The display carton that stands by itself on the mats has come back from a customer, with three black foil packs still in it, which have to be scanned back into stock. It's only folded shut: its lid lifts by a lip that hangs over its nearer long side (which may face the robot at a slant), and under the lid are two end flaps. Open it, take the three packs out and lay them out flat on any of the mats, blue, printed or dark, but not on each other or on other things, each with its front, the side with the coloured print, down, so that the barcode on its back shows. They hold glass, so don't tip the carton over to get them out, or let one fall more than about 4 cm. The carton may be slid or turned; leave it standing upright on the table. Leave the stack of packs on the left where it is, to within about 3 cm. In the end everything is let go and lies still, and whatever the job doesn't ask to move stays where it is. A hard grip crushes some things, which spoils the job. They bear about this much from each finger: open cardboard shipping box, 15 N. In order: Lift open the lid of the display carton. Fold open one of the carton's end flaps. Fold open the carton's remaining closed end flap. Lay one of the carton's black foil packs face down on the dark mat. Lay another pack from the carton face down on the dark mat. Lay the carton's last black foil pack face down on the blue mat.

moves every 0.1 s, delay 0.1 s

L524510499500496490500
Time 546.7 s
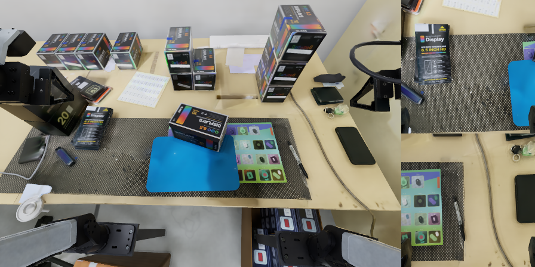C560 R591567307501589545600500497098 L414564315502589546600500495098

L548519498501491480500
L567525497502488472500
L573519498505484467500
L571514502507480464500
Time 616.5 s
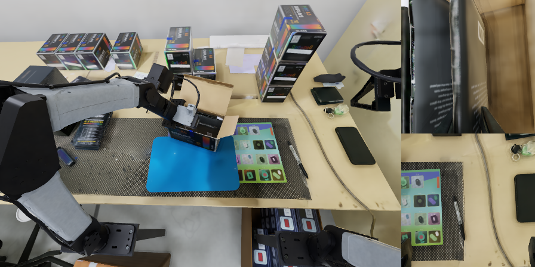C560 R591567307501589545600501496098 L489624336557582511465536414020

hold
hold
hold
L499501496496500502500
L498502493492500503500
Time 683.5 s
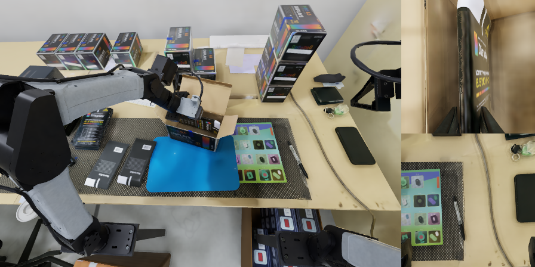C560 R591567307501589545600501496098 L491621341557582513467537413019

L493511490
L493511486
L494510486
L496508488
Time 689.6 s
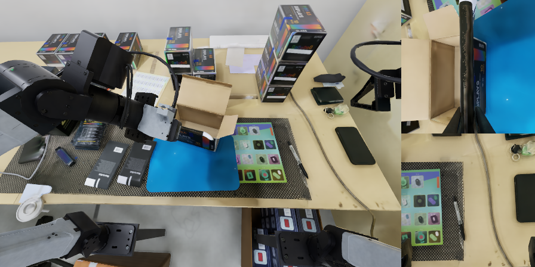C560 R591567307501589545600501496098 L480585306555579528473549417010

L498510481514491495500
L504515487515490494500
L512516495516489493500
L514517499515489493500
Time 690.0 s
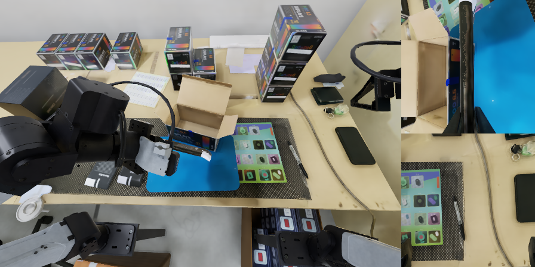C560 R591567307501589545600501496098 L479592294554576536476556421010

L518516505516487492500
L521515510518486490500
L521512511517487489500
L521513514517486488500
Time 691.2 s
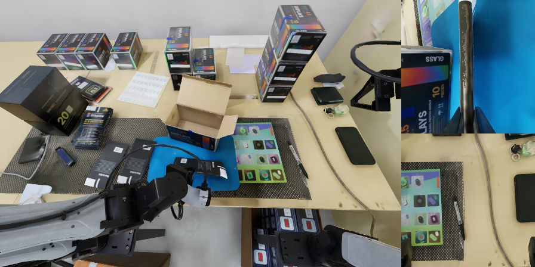C560 R591567307501589545600501496098 L492625291546562564487576436010

L504495510507495490500
L502497508506496492500
L501499507505496493500
L500501507504496494500
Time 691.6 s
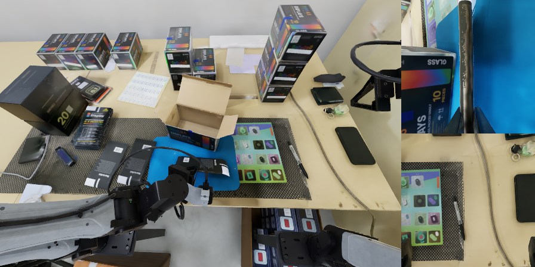C560 R591567307501589545600501496098 L493627292548557566491578438010

L499503506504497494500
L497505505504497495500
L496506504503497496500
L496506504503497498500
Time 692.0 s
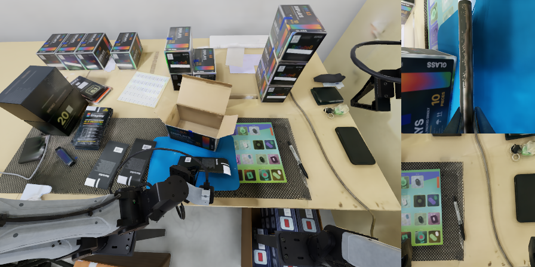C560 R591567307501589545600501496098 L495628293549555568495580440010

L495505503502497499500
L494504503502497499500
L493504502
L493504502
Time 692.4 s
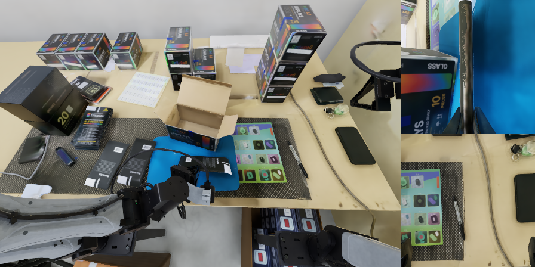C560 R591567307501589545600501496098 L495629293550553568496580440010

L493504502
L493504502
L494504502
L494505501
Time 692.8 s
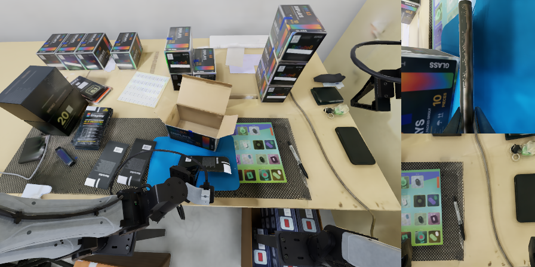C560 R591567307501589545600501496098 L495628293550551569498581442010

L495504500
L496504500
L497504500
L497504499
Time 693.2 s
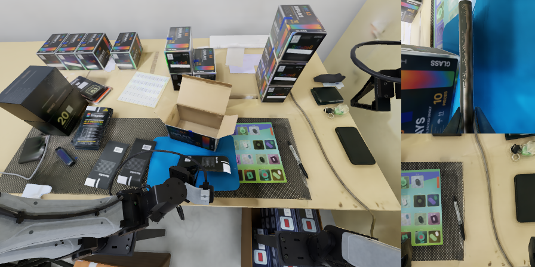C560 R591567307501589545600501496098 L494628293550551570499582442010

L497504499
L497504499
L497504499
L498504499
L498504499
L498504499
L498503499
L499503499
L499503499
L499502499
L498503500
L499502500
L499502499
L499502499499501501540
L499502499499501501540
L503496501501501498532
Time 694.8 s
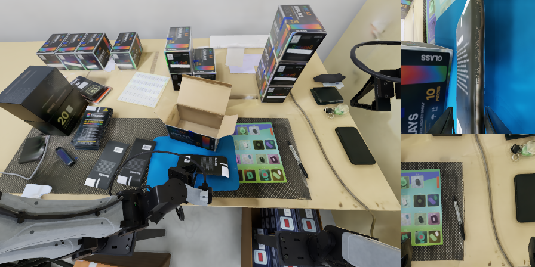C560 R591567307501589545600501496098 L492632292546555569494580440038

L513483504503501492510
L512485503502501493505
L512487502502502494500
L512487502502502494500
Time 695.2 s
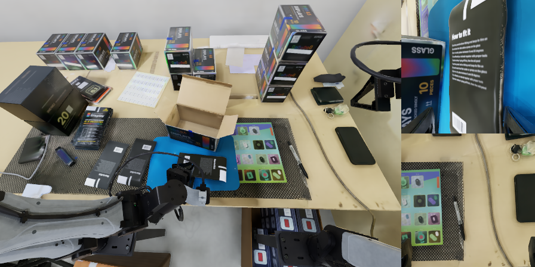C560 R591567307501589545600501496098 L491633293545556570494580440058

L512487502501502494500
L512486495502502494500
L511485487502502494500
L510482479502501494500
L507479475502500494500
L500471485502497496500
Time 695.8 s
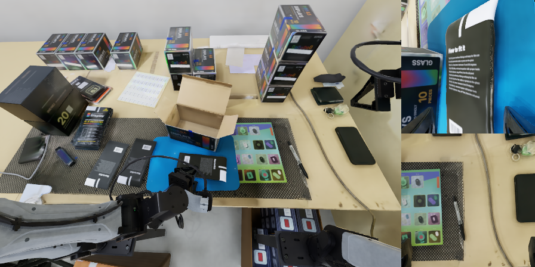C560 R591567307501589545600501496098 L494631287550555567493580440058

L496466495502495498500
L490457502502494499500
L485452503503495500500
L479452503503495501500
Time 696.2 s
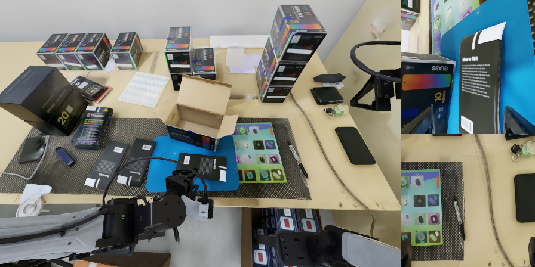C560 R591567307501589545600501496098 L494621284552553567496580440058

L475455502502496503500
L474457503502496504500
L474457502502497505500
L480471503502497505500
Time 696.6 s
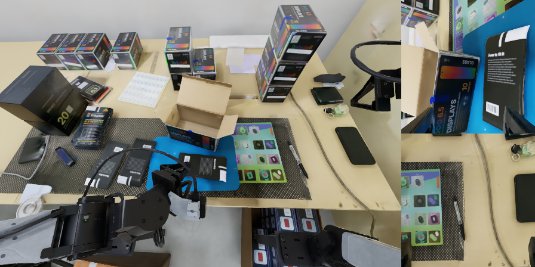C560 R591567307501589545600501496098 L489606283553551568499580441058

L485485504502497505500
L489496504501497505500
L492496504502497503500
L496492504502498501500
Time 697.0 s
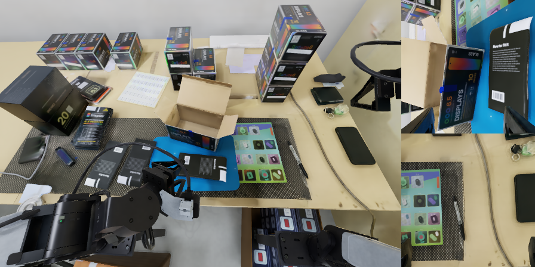C560 R591567307501589545600501496098 L486603283550554568496580440058

L498490504503498499500
L498489504503498498500
L499490504503498498500
L499492503502498499500
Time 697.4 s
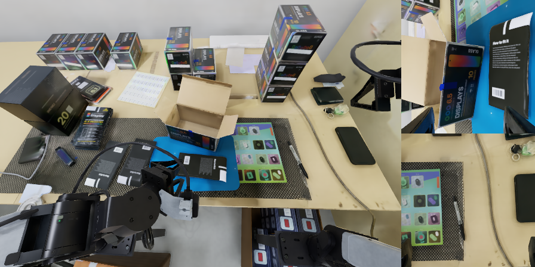C560 R591567307501589545600501496098 L485602283549554568496580440058

L500495502
hold
hold
L500502500
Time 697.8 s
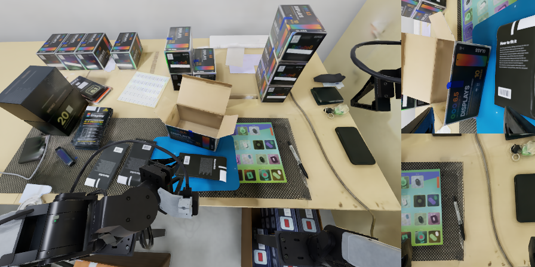C560 R591567307501589545600501496098 L485600284549552570498581442058

L500502499
L500502499
L500502499
hold
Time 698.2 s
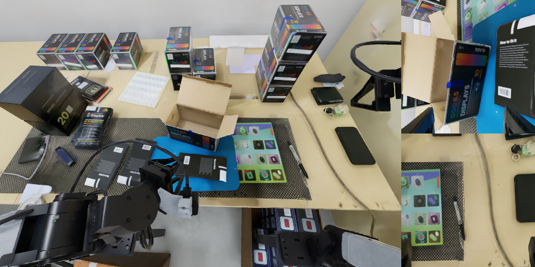C560 R591567307501589545600501496098 L485600284549552570498581442058

hold
hold
hold
hold
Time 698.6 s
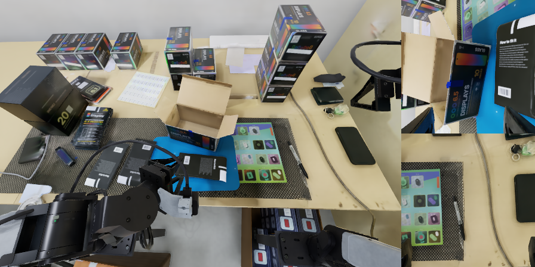C560 R591567307501589545600501496098 L485600284549552570498581442058

hold
hold
hold
hold
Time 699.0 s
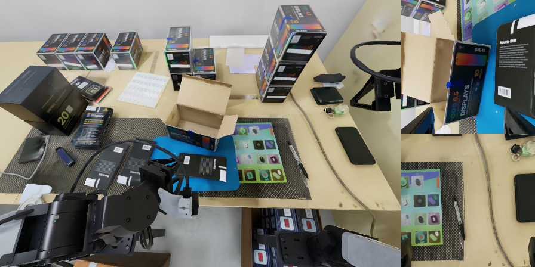C560 R591567307501589545600501496098 L485600284549552570498581442058

done
